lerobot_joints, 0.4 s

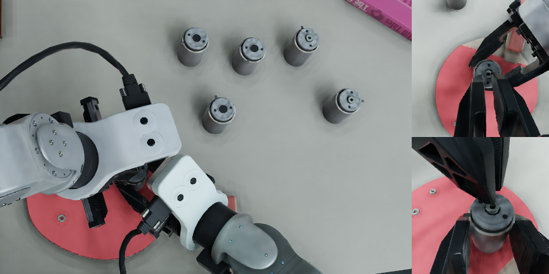R joints -17 -48 31 -23 41 23 7, 282 -43 40, 60 69 -40, 75 -66 0, 31. L joints -88 34 -63 -2 -73 67 -11, 280 -41 86, 13 -49 -86, -97 -25 0, 6. Camera 147 -3 733, 24 -17 -96, -6 -98 16
{"right_j1.pos": -16.6, "right_j2.pos": -47.9, "right_j3.pos": 30.6, "right_j4.pos": -23.4, "right_j5.pos": 41.3, "right_j6.pos": 23.5, "right_j7.pos": 6.8, "right_grip.pos": 39, "left_j1.pos": -88.3, "left_j2.pos": 34.4, "left_j3.pos": -63.0, "left_j4.pos": -1.7, "left_j5.pos": -73.3, "left_j6.pos": 67.3, "left_j7.pos": -10.6, "left_grip.pos": 8}

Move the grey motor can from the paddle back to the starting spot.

{"right_j1.pos": -16.5, "right_j2.pos": -47.7, "right_j3.pos": 30.7, "right_j4.pos": -23.1, "right_j5.pos": 41.0, "right_j6.pos": 23.3, "right_j7.pos": 7.0, "right_grip.pos": 35, "left_j1.pos": -87.0, "left_j2.pos": 34.3, "left_j3.pos": -64.1, "left_j4.pos": -1.7, "left_j5.pos": -71.8, "left_j6.pos": 65.8, "left_j7.pos": -10.9, "left_grip.pos": 7}
